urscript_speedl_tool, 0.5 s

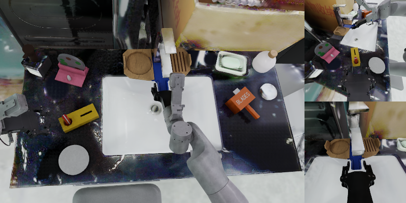R 148 831 370, -9 51 86, 99 0 11, 55. L -219 751 207, 72 62 32, 40 1 -92, 31. Camera 1012, 12 93 35, 99 -13 0

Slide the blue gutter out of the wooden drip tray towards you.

speedl(in_tool([0.002, 0.000, 0.001, -0.01, 0.01, 0.00]), a=5) # right
rq_move(255) # right
speedl(in_tool([0.000, 0.000, 0.000, 0.00, 0.00, 0.00]), a=5) # left
rq_move(140) # left
